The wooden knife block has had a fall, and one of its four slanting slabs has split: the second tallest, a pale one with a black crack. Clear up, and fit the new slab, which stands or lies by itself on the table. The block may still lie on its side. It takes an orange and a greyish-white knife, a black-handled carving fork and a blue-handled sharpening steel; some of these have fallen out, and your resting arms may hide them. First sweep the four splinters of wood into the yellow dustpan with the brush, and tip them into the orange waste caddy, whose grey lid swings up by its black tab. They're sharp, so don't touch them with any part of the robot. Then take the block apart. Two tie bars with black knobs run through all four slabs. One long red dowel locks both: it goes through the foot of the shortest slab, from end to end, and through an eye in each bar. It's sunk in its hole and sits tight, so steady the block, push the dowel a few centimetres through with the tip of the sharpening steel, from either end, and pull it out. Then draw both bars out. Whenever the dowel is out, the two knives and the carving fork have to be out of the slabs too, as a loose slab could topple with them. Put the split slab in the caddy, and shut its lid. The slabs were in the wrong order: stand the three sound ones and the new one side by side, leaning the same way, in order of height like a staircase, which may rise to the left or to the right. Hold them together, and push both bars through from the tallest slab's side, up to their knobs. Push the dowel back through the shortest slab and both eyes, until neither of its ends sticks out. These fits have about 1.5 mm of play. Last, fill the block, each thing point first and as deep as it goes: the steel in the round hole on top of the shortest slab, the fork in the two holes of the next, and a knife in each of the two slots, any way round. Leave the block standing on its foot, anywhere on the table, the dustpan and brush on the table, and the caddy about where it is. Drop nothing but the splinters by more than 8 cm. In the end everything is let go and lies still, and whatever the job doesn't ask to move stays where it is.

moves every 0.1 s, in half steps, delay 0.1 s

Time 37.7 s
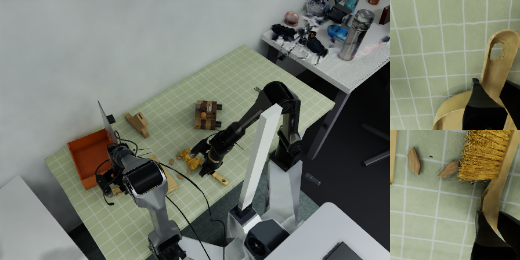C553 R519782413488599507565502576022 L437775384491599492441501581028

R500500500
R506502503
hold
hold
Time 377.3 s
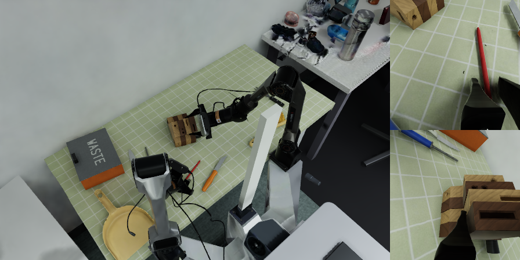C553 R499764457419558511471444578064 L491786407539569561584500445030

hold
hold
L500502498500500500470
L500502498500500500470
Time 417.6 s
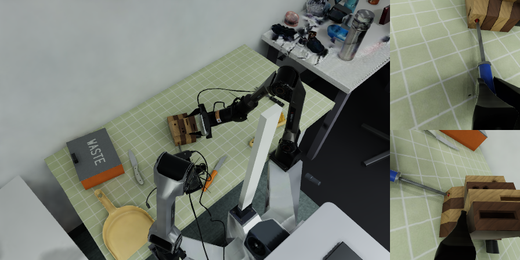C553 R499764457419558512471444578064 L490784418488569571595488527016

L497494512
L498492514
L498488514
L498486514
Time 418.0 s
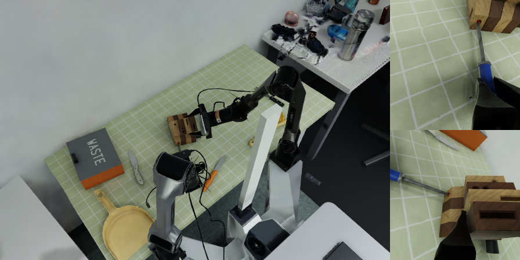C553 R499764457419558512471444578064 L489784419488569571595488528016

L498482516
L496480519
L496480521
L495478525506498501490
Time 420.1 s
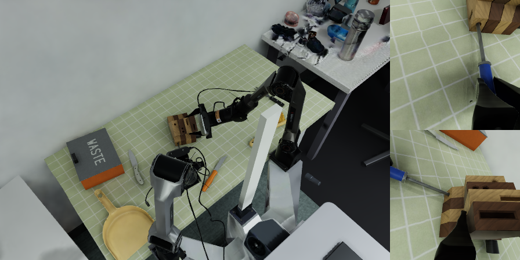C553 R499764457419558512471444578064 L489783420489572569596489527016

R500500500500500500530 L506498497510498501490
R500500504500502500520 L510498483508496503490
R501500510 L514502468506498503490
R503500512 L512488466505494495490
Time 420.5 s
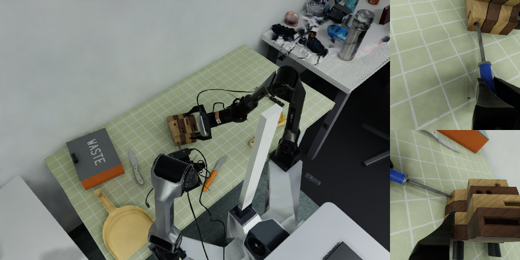C553 R499764456419558510470445578092 L490782418489569571595488527016

R504500514 L506476465504488485490
R504500514 L500456482507482473490
R504500514 L497446492508478463490
R504500514 L496442498507478459490
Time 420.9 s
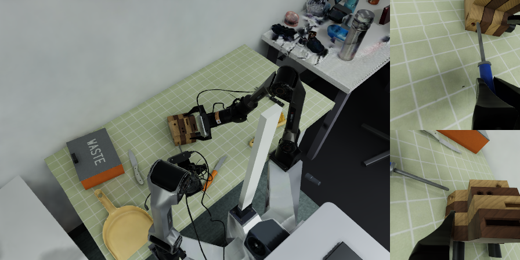C553 R499764455419558510470445578092 L492777414491567573592478531016

R504500516 L494440501507476457490
R504500516 L494440499505478455490
R504500514 L496436500506480453490
R503500512 L498430502508480453490
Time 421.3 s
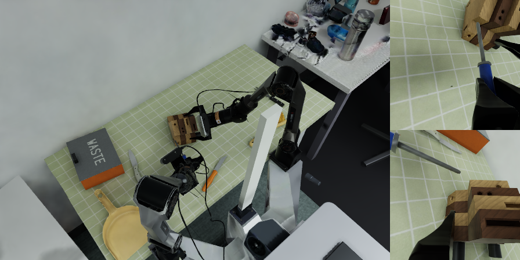C553 R499764455419558510470445578092 L491768414498566575580456540016

R503500512 L500428502508482453490
R503500512 L502424502508484453490
R503502512 L504424502508486451490
R503500512 L506424503506486449490
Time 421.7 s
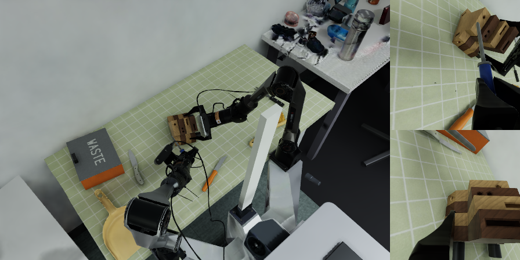C553 R499764455419558510470445578092 L491756413508560579559433545016

R503500512 L508424503504488449490
R503502510 L511424505502490451490
R503502512 L511426507500492452490
R503502510 L512430513494492450490
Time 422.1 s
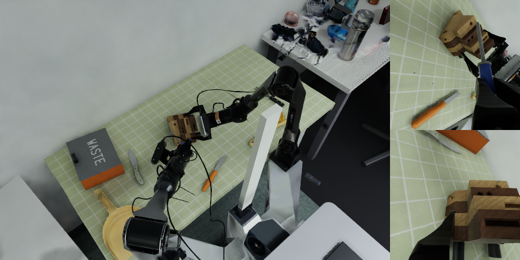C553 R499764455419558510470445578092 L492746414517556581538421547016

R503502510 L512432519492494451490
R503502510 L511440527486494449490
R503502510 L510450531484496454490
R503502510 L505464540478496452490
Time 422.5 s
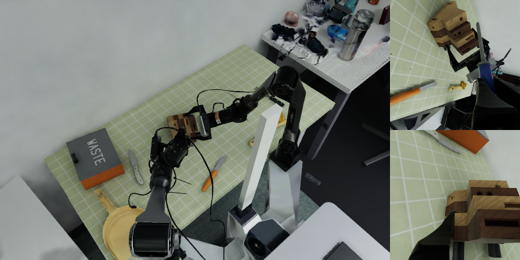C553 R499764455419558510470445578092 L494736417527554580513416552016

R503502510 L501476544474498453490
R503502510 L496486551472498453490
R503502510 L494492553470500453490
R503502510 L488498554470500455490
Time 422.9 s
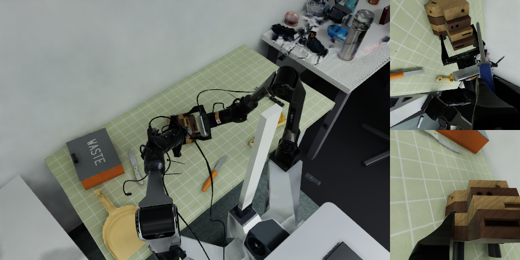C553 R499764456419558510470445578092 L493732423538557573492423563016

R503502508 L484502552470500455490
R500502504 L490500535480500468490
L491502529482500472490
L489502529485500474490
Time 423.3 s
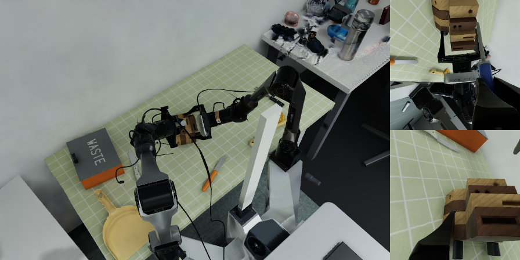C553 R499764456419557511471445578092 L490732430547559566477436573016

L495500525489502477490
L496508521494500485490
L502510518497502490490
L502512518499502492490
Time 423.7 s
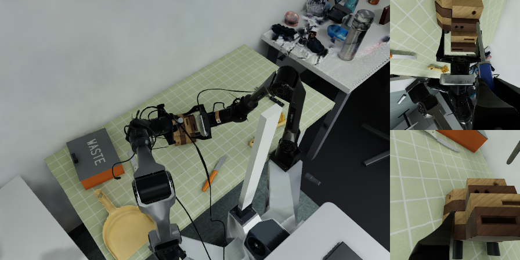C553 R499764456419557511471444578092 L489734433551559563471443577016

L502508516501502494490
L502508516
L502508516
L502512518
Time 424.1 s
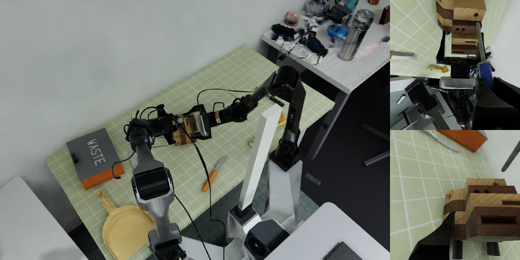C553 R499764456419557511471444578092 L489736435553558562471444578016

L500512518
L500508514
L501502512
L501498510
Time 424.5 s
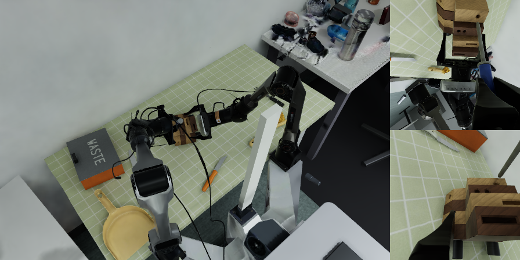C553 R499764456419558511471444578092 L489738436553558561471444578016

L501498510
L501500510
L501498510
L501498508
L501498508
L501498508
L501498510
L501498510
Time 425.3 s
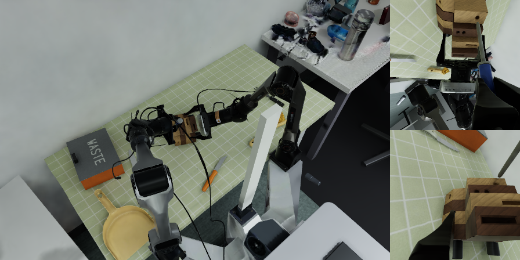C553 R499764456419558511471444578092 L488738436553558562471444578016

L501498508
L501496506
L501496506
L501496506
L501498506
L501496506
L501498506
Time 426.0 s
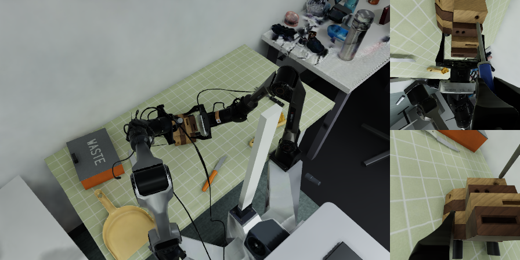C553 R499764456419558511471444578092 L488738436553558562471444577016

L500498504
L502498504
L500498504
L502498504
L502498504
L500498504
L500498504
L500498504
hold
R524486497
R545474492 L500500502
R565468504500504496500 L502502502
R572472515501508494500
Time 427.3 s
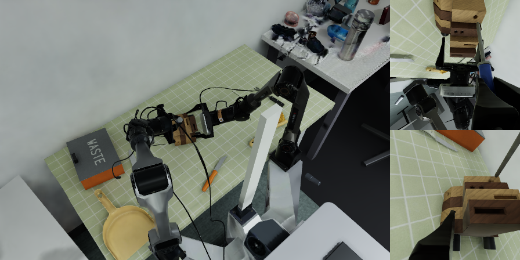C553 R502761457419557512472444578092 L488738437553557562470444577016

R562490543501516490500 L500502500
R548506563502522486500
R535516572502524484500 L500502500
R534514577502526484500 L502502500
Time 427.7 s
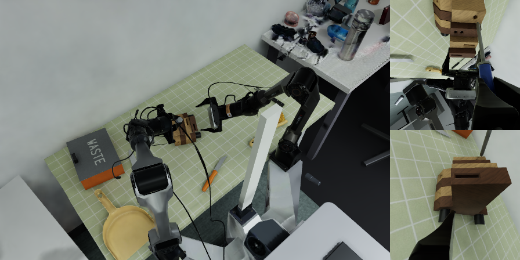C553 R512760464424562520476444580092 L488738437554557562470444577016

R534512578502528486500 L502502500
R538516578502528484500 L502502500
R544520577500528484500 L500504500
R547518575498528482500
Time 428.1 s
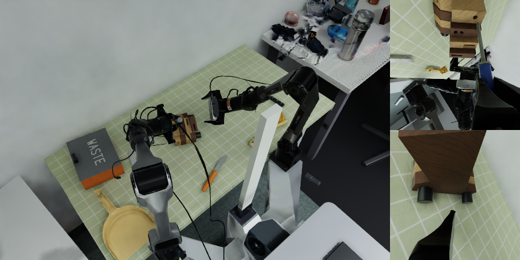C553 R517761477434567533484445582092 L488738437554557562470444577016

R549518571498526484500
R553518568496528484500
R557518568496528482500
R556518564496528482500 L500504498
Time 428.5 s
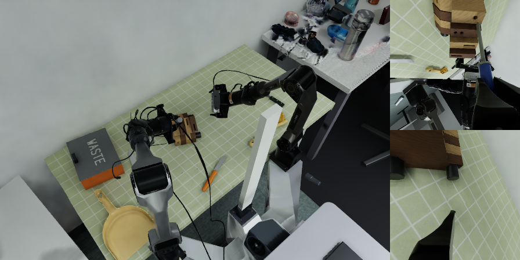C553 R525764488446573541493447584092 L488738437554557562470443577016

R562518561494528483500 L500504498
R565518557494528483500 L500504498
R565516553492526485500 L500504498
R568516548490526485500 L502506498
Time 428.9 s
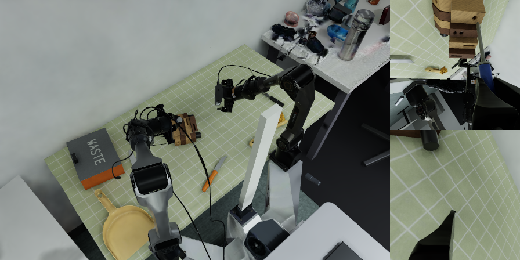C553 R536766499462580547503450587092 L488738437554557563470443577016

R572518548490528485500 L502506498
R572516542488526485500 L502504498
R575516537486526486500 L500504498500500500490
R579516535484526486500 L500504498
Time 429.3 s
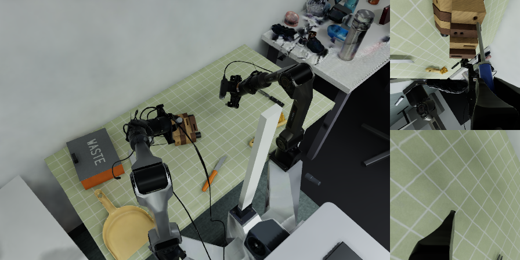C553 R545768506474584548511454588092 L488738437554557563470443577016

R572516529484524488500 L500504498
R575516523484524488500 L500504498
R579516521482526488500 L500504498
R574514515483524490500 L500506498
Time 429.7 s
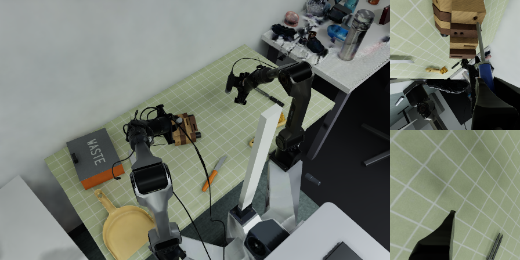C553 R559770512489590543523461589092 L488739437554556563471443577016

R576514511481526490500 L500506500
R580512508479526491500 L500506500
R571512505481524492500 L498504500
R574512499479524494500 L498504498
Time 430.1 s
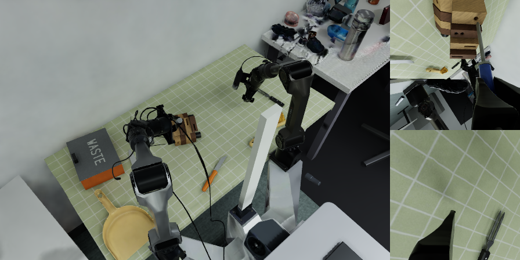C553 R569772514498594535533467589092 L488739437554556563471443577016

R578512495475526495500 L498504500
R566508494479522496500 L500504500500500502490
R569508488476524499500 L500504500
R574508483474526501500 L500504498
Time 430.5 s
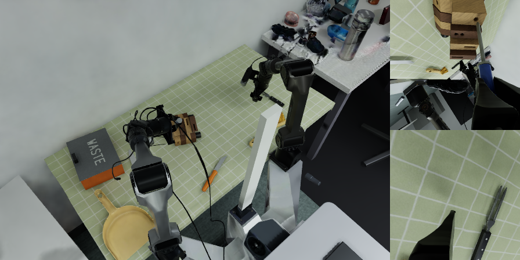C553 R581773514504597524545476586092 L488739437554556563471443577016

R559506485478520501500 L500504498
R554504479478520503500 L500504498
R548504478478518505500
R548502478478518505500
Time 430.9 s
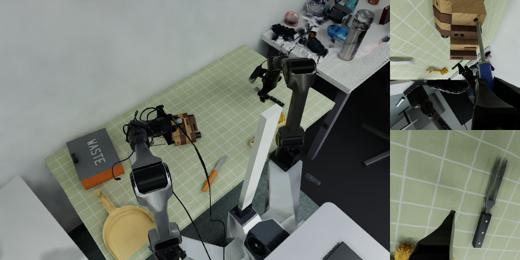C553 R592773513506599511558488581092 L488739437554557563471443577016

R534502482484514504500 L500504500
R526502483486510504500 L500504500
R524502483486510504500
R522500485487508506500
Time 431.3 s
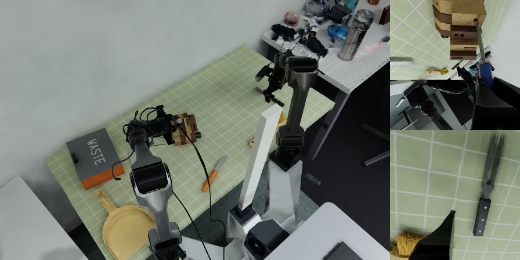C553 R597773511504600504563494577092 L488739437554557563471442577016

R520500483489508505500
R516500486491506505500
R514500486490506503500
R514500486490506503500
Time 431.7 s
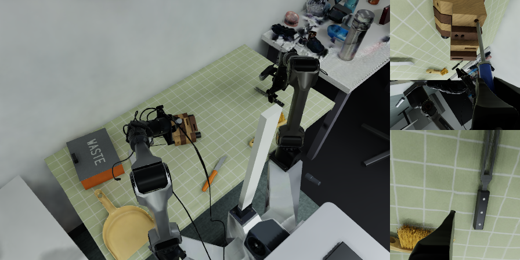C553 R601773510501600499567500574092 L488740437553557563471443577016

R513500488490506503500
R509500491494504503500
R503500494
R499500494
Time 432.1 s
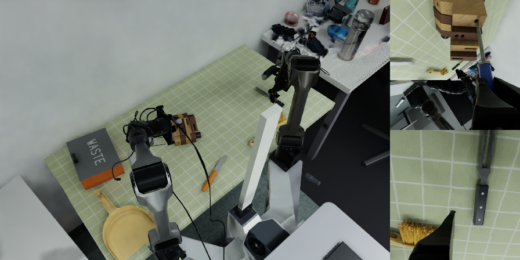C553 R603773509500600496570503572092 L488740437553557563471443577016

R499500494
R499500494
R499500494
R499500494
R499500494
R499500494
R499500494
R500500496
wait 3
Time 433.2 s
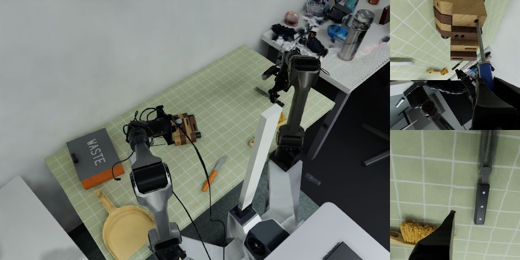C553 R603773509500600495570504572092 L488740437553557563471443577016

R500512498498500500460 L500502500
R502524496498498500460
R502522496498498500463
R502516498498500500482 L500502500
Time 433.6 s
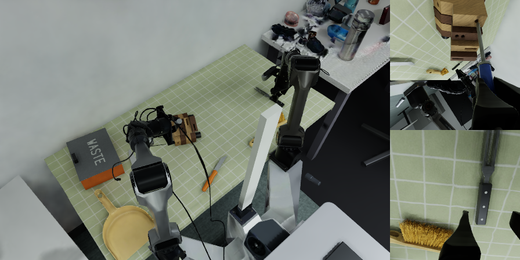C553 R603775507499600493569506572048 L488740437553557563471443577016

R500520504502500500493
R500526504
R500524504 L500500498
R500524504
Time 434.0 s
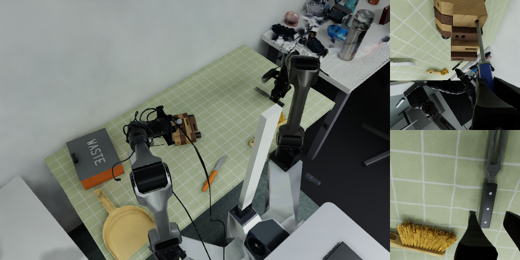C553 R603777507499600493569506572041 L488740437553557563471443577016

R500522504 L500500500
R500524504
R500524504
R500522504 L500500500
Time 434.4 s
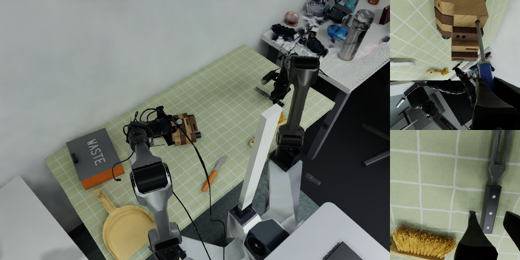C553 R603780507499600493569506572041 L488740437553557563471443577016

R500520504
R500514502
R500510502
R500506502
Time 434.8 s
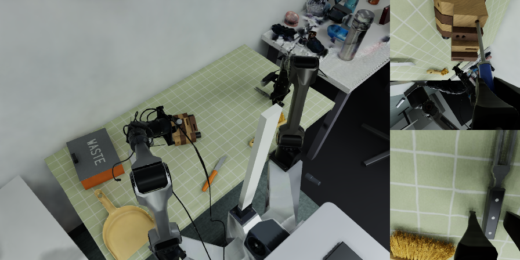C553 R603782507499600493569505572041 L488740437553557563471443577016

R500506502
R500506502
R500506502
R500506502
R500504502
R500504502
hold
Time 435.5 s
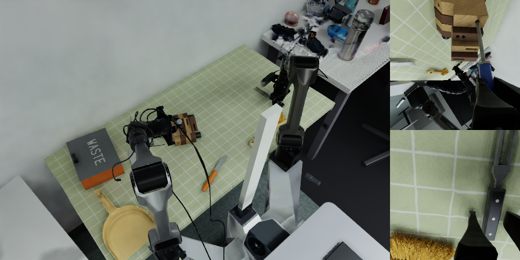C553 R603783508499600493569505572041 L488740437553557563471443577016

hold
R498502500500500500467 L498502500
R498502500500500500467 L498504502
R498502500498500500481 L498504502
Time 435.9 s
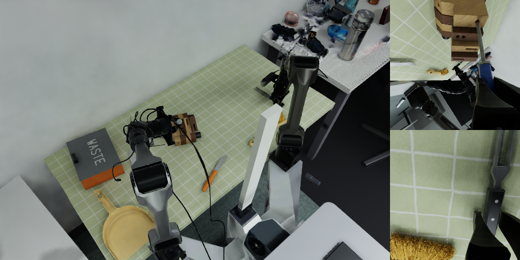C553 R603783508499600494569505572023 L488741437553557563471443577016

R498502498498500500492 L498506504
R498502498498500500492 L498506504
R498502500500500500491 L497508506
L499510508
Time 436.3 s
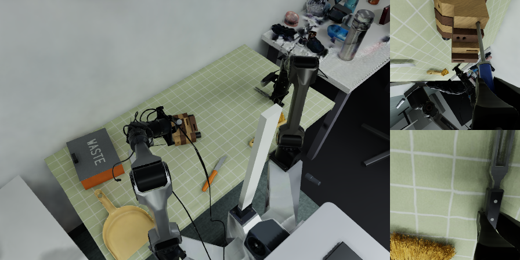C553 R603783508499600494569505572018 L487741438553557563471443577016

L499510508
L499508506
L497506504
L498502502
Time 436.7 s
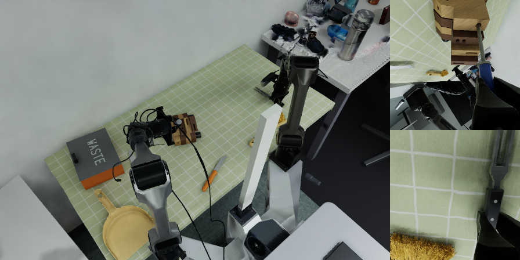C553 R603783508499600494569505572018 L487743439553556563471443576016

hold
hold
R493472493498504500490 L497508506
R486444488 L495514509
R489448489 L497512508
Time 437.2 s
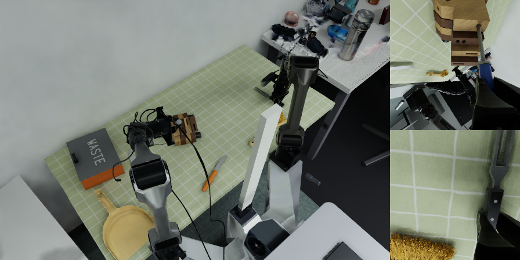C553 R603782507499600493569505572018 L487743439553557563471443576016

R471448479502512500490 L497510508
R456454467504518500490 L499510508
R442452455504524500490 L497512508
R457464461502518500490 L497510506
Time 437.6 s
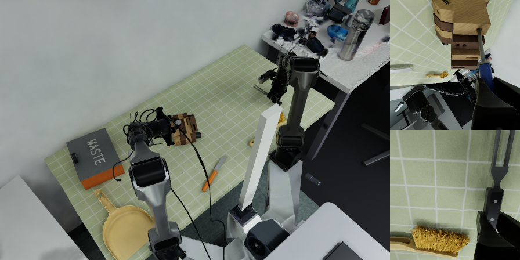C553 R597775503499600494574505567018 L487745440553557563471443576016

R457466459500520500490 L497508506
R452466455500522500490 L499510506
R443462446502526500490 L497512508
R455470459502520500490 L497510506
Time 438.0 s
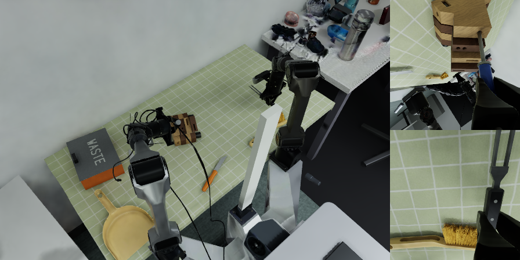C553 R589771496498600494581506558018 L486747441553557563471443576016

R455474459502522500490 L499510506
R450476454502522500490 L499510506
R443474446502526500490 L497512508
R457478459500520498490 L497510506
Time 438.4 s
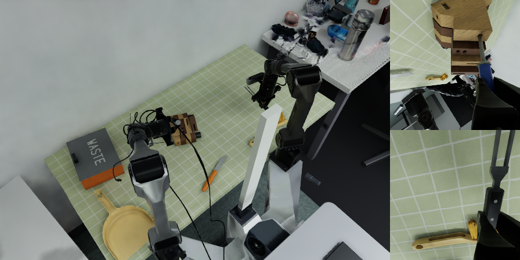C553 R579768488497600494587506548018 L486748442553557563470443576016

R457482459500522498490 L497510506
R452486453502524500490 L497510508
R443488445502526500490 L497514508
R459490459502520500490 L497510506
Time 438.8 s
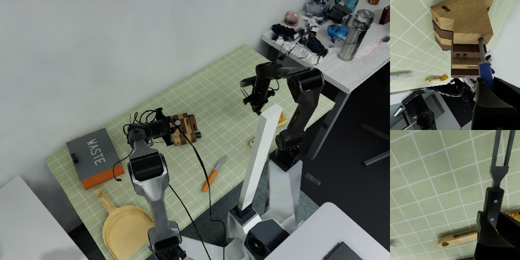C553 R569766479496600494593506536018 L486750444553557563471443576016

R457494461502522500490 L499510506
R452500457502522500490 L499510506
R441504449504526500490 L497512508
R457502463504520500490 L497510506
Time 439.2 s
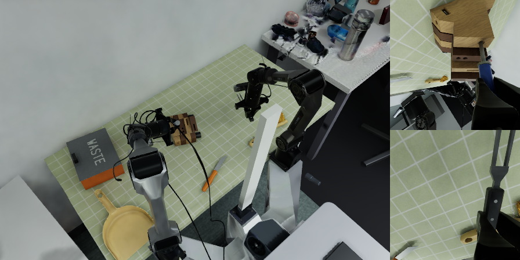C553 R562767472496600493596506526018 L485751444553556563470443576016

R456504467506522499490 L497512506
R449510466506522501490 L497512508
R438516457504526502490 L497514508
R454514467504520502490 L497510506
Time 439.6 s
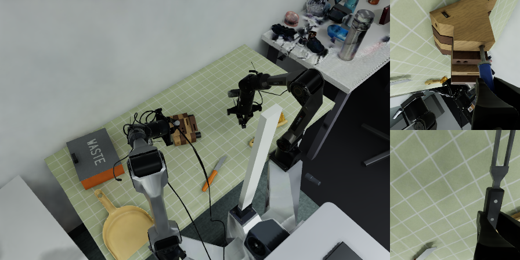C553 R552769463496600494599505513018 L485753446553556563470443576016

R456518467502520500490 L497510506
R451522464502520500490 L497512508
R447526460502522502490 L497512508
R452518470504518502490 L497510506502500500490
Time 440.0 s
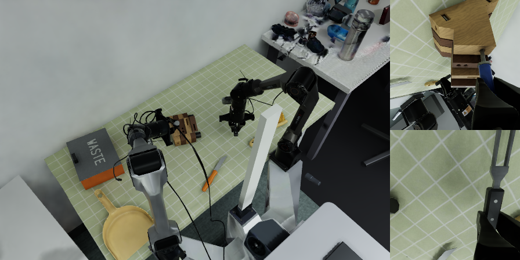C553 R545773456497600494600504503018 L485754446554556563470443577016

R459518479504516503490 L497510506
R464518486504512502490 L497510506
R467518490504510503490 L498508504
R471514493504508503490 L498506504
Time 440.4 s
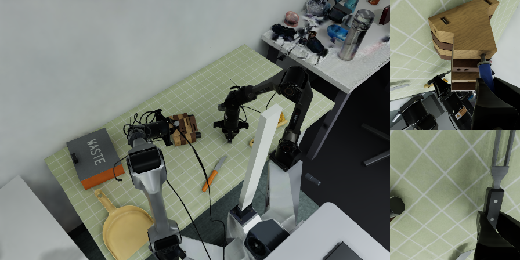C553 R540778451497600494600503495018 L484756447554556563470442576016

R475510497504506503490 L500506504
R478506499504504503490 L500504504
R482502502 L500504502
R484504504 L498506504
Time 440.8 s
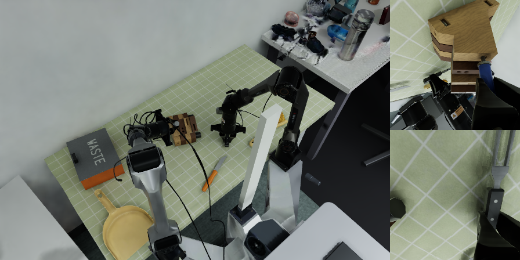C553 R537781449497600495599503490018 L484757448553556563470442576016

R487506508 L499508506
R489510507 L497510506
R491508507 L499508506
R495504507 L498504504
